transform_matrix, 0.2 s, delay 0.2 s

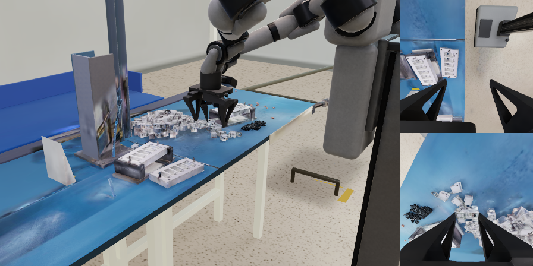R 487 -86 73, -6 -6 -100, 64 76 -9, 43. L 307 189 181, 0 1 -100, -100 -3 0, 89. Camera -277 1014 537, 56 -75 -36, -80 -60 1
right matrix: -0.766 0.640 -0.059 0.487 0.643 0.763 -0.063 -0.086 0.005 -0.087 -0.996 0.073; gripper: 0.043
left matrix: 0.034 -0.999 -0.002 0.307 -0.999 -0.034 0.006 0.189 -0.006 0.002 -1.000 0.181; gripper: 0.089

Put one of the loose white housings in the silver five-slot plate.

right matrix: -0.268 0.954 -0.134 0.501 0.963 0.265 -0.043 -0.159 -0.005 -0.141 -0.990 0.096; gripper: 0.033
